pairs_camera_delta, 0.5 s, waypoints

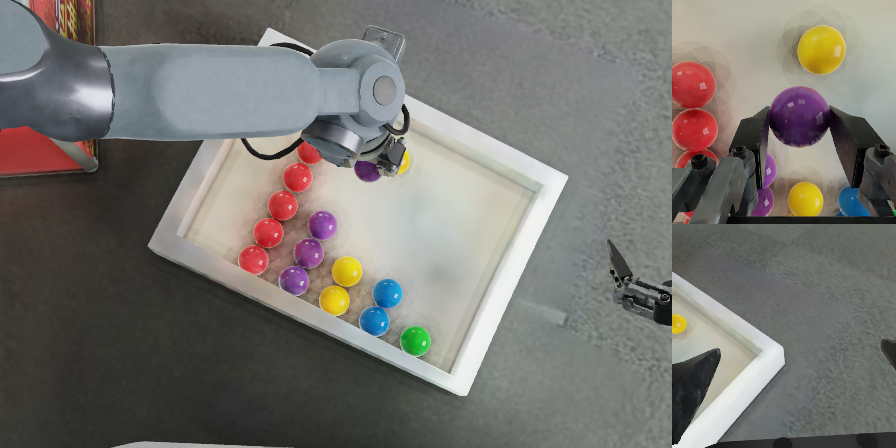R 340 6 963, -18 -67 72, 97 -23 4, 101. L 41 -72 1121, 9 18 98, 93 33 -14, 38. Camera 1188, 0 -19 -98

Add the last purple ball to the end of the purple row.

L: position x=-38 y=+25 z=+10 rotation rx=-0.2 ry=+1.2 rz=+4.6 grip=-5
